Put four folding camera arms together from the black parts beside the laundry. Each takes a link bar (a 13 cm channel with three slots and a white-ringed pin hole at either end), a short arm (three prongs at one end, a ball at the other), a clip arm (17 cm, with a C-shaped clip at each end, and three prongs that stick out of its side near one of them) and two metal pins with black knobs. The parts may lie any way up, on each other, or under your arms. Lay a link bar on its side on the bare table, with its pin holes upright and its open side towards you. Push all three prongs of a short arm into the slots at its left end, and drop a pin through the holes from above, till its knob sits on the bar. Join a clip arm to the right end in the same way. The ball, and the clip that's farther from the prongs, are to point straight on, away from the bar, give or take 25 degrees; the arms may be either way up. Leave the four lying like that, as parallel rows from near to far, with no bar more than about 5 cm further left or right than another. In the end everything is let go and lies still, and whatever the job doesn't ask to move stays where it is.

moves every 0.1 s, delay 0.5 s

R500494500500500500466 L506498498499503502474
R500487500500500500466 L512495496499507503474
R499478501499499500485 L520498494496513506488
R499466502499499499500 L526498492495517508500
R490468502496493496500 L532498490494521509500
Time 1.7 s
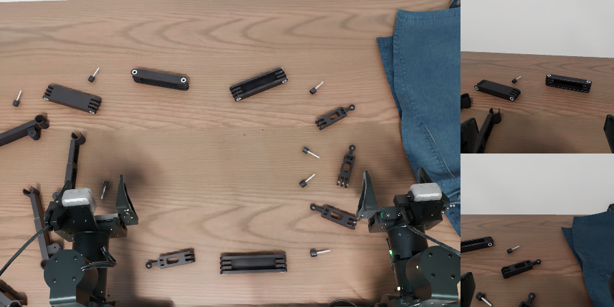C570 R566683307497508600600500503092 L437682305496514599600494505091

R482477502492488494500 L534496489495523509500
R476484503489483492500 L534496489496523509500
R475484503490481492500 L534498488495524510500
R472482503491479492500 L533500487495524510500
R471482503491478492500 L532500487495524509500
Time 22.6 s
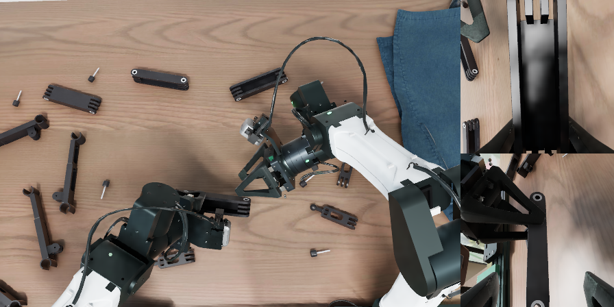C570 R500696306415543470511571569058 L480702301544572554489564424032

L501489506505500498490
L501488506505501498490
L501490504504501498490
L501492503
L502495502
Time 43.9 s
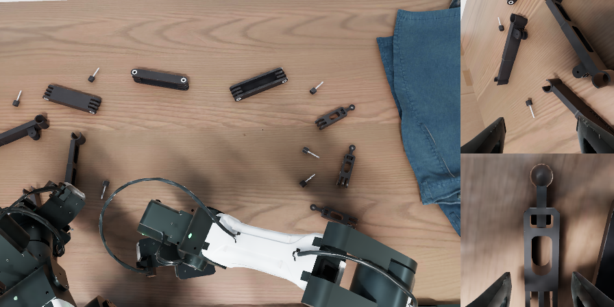C570 R473721279477597497484499599041 L407691297466566566559570460052

hold
hold
hold
R500500499499500500493
R500500499499500500493
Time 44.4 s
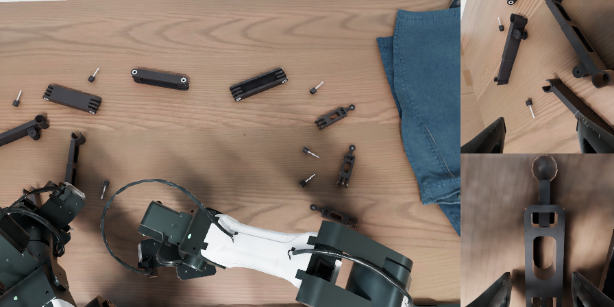C570 R474723279478598497484500599041 L407691297466566566559570460052

R499500499499500500486
R499500499500500500486
R500500500500500500486
R500499500500500500487
R500499500500500500488
R499499500500500500493
R498493501500500501493 L499493501
R496487502501500502493 L499486502501500501500
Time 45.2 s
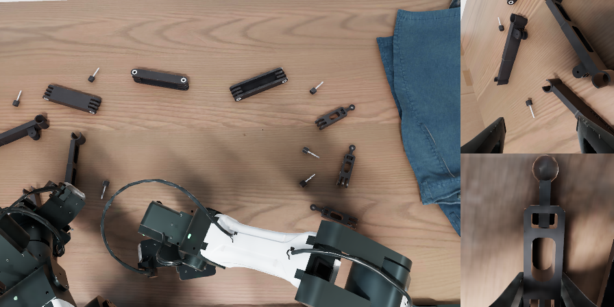C570 R474724279478598496484500599022 L407691297466566566559570460052

R494479503 L500478505501501501500
R493471504502500504490 L499469509501502501500
R488459506503500507490 L508477510497505496500
R484447508504500509490 L516489508493508490500
R490438509505500509490 L522496508491510487500
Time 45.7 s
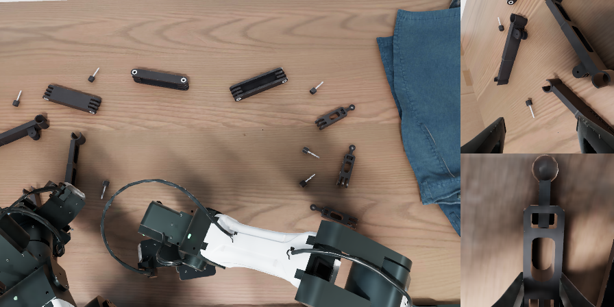C570 R474724279478598496484500599021 L407691297466567566559570460052

R499436509505501508490 L525495510492511485500
R503452513508497509490 L527493512492511485500
R502467520511493511490 L528494512492511484500
R501479526515491511490 L528494512492510484500
R505487526517489509490 L528494512492509484500
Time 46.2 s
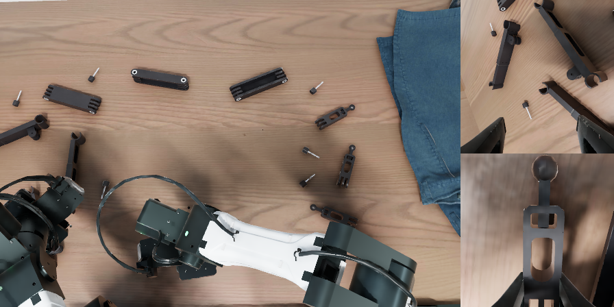C570 R475718278481598495484502599021 L410687297473574561562562451052

R506488527519489508490 L528494512492508483500
R506486528520489508490 L528495511491508483500
R506485528521490508490 L529495511490507483500
R506485528521490507490 L530495511490507483500
R506486528522490506490 L530495511489505483500
